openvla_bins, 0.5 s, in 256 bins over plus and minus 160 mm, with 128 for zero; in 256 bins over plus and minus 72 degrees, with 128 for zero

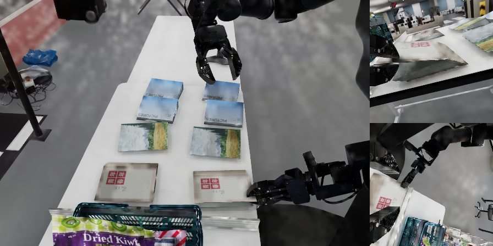R 109 -124 825, 28 94 -21, -94 22 -27, 62. L 196 213 865, -88 30 37, 43 85 31, 11. Camera 764, 0 -78 -63

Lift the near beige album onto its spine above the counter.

128 128 128 128 128 128 159 127 113 110 146 120 125 0
